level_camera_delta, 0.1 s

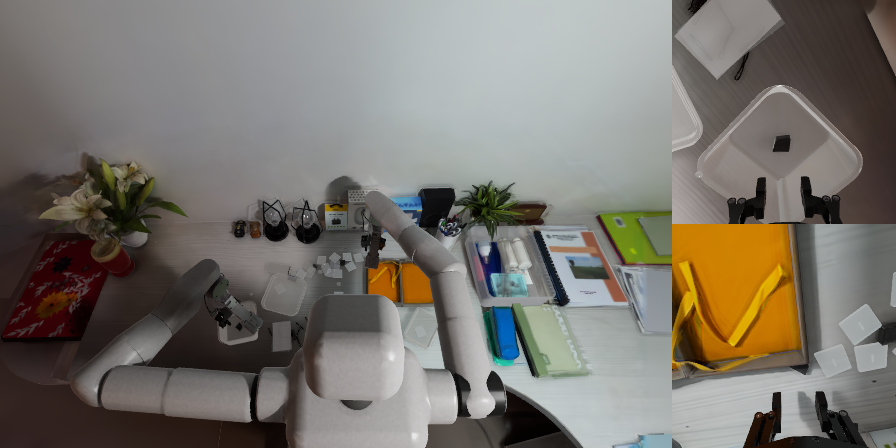R 130 1175 712, -2 100 5, -99 -3 16, 33. L -340 1146 435, 0 100 -1, -55 0 -83, 34. Camera 1234, 0 82 57, 100 0 0

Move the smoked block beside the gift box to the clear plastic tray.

R501500501500498500499 L500495501500500500501
